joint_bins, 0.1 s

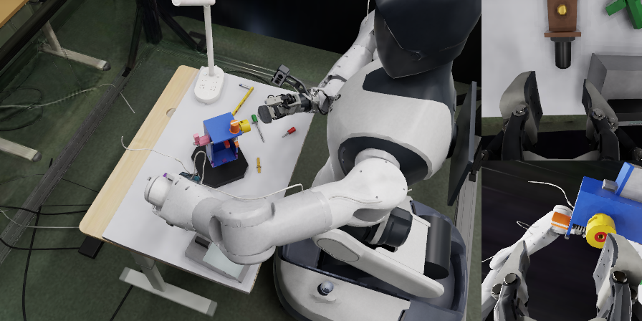R joints -59 -22 7 -139 23 -12 -38, 331 -37 270, 74 65 19, 29 -4 -96, 69. L joints -9 -46 44 -79 36 -49 -18, 459 303 70, 1 -16 -99, -100 1 -1, 43. Camera 110 743 1244, 19 -51 -84, -94 -35 0

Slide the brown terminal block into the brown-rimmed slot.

128 128 128 128 128 128 128 142 125 126 134 128 127 130 131 88
